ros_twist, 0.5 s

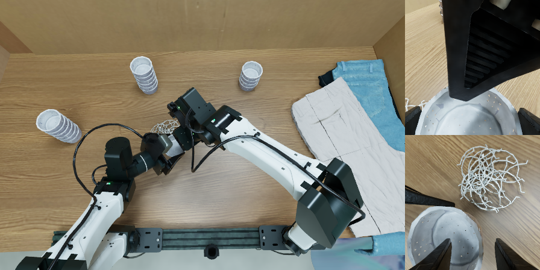R 304 84 147, 17 45 -88, 64 -72 -25, 35. L 278 111 131, 54 -74 -39, -80 -60 2, 77. Camera 75 32 801, 33 -2 -94, -2 -100 1

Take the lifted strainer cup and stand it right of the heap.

right_twist: {linear: {x: -0.003, y: 0.004, z: -0.019}, angular: {x: 0.00, y: 0.00, z: -0.01}}
right_gripper: {position: 0.035}
left_twist: {linear: {x: 0.000, y: 0.000, z: 0.000}, angular: {x: 0.00, y: 0.00, z: 0.00}}
left_gripper: {position: 0.060}
